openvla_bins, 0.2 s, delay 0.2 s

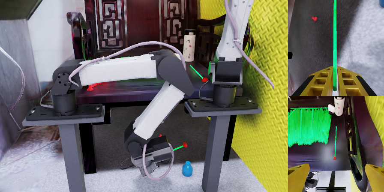R 254 -364 812, -5 60 80, 100 -3 8, 94. L 16 251 865, 16 33 93, 44 82 -37, 4. Camera 638, 0 -92 -39

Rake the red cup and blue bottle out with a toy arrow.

128 128 128 128 128 128 255 120 121 146 131 105 123 0
